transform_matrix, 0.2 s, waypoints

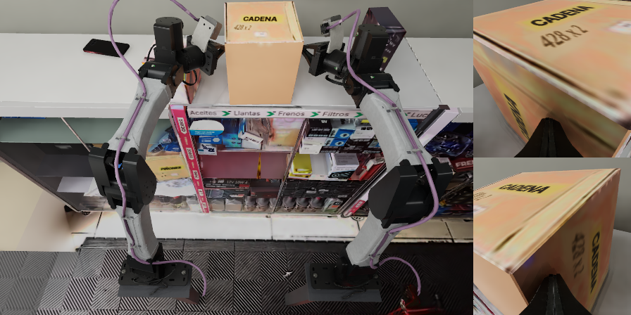R 526 -141 199, 76 63 -18, 61 -78 -15, 0. L 536 90 190, 70 -67 -23, -70 -71 -5, 0. Camera -116 37 643, 54 1 -84, 2 -100 0
right matrix: 0.239 0.606 0.759 0.526 -0.007 -0.780 0.626 -0.141 0.971 -0.154 -0.182 0.199; gripper: 0.000
left matrix: 0.134 -0.698 0.704 0.536 -0.198 -0.715 -0.671 0.090 0.971 -0.050 -0.234 0.190; gripper: 0.000

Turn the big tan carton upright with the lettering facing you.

right matrix: 0.226 0.622 0.750 0.523 -0.003 -0.769 0.639 -0.137 0.974 -0.147 -0.172 0.202
left matrix: 0.116 -0.709 0.696 0.532 -0.191 -0.703 -0.685 0.087 0.975 -0.054 -0.217 0.196
